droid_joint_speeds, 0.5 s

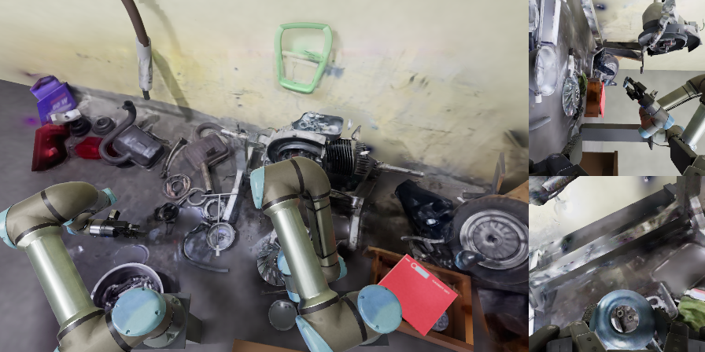R joints 109 -12 140 -258 -111 -127, 371 -142 305, 67 -16 -72, -53 -79 -32, 64. L joints 127 -7 68 -62 -138 -90, 383 519 261, -9 -100 0, 1 0 100, 88. Camera -114 -8 1547, 52 -1 -85, -1 -100 0

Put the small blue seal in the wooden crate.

[-0.86, -0.01, -0.06, 0.37, 0.04, 0.25, 0.73, 0.00, 0.00, 0.00, 0.00, 0.00, 0.00, 0.00]
